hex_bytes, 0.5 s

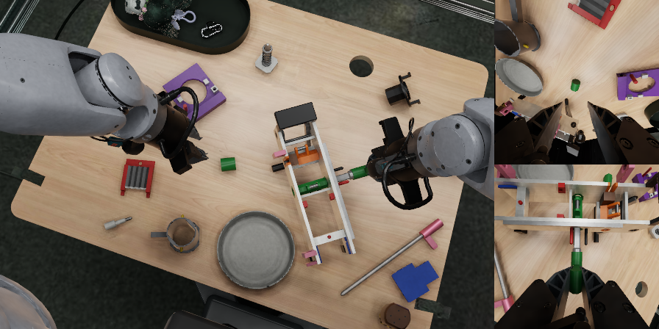R 216 854 247, -33 94 12, -28 -22 94, 10. L -74 825 281, 46 89 0, -31 16 94, 39. Camera 937, 0 96 29, 100 0 0

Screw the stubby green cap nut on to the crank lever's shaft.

800800800800800800FFF87180D9D277F769A877BF
